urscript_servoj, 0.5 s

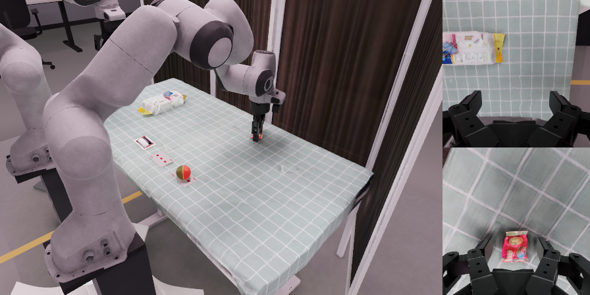R joints -9 47 21 -94 -22 137 36, 669 -136 18, -1 0 -100, -85 -53 0, 57. L joints -12 -32 32 -151 20 121 49, 352 392 262, 0 1 -100, -100 -3 0, 85. Camera -114 -869 679, 52 64 -56, 78 -63 0
servoj([-0.1543, 0.8230, 0.3664, -1.6444, -0.3905, 2.3878, 0.6221]) # right
rq_move(83) # right
servoj([-0.2106, -0.5660, 0.5648, -2.6312, 0.3460, 2.1143, 0.8546]) # left
rq_move(1) # left

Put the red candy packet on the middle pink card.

servoj([-0.1492, 0.8245, 0.3613, -1.6481, -0.3944, 2.3984, 0.6314]) # right
rq_move(212) # right
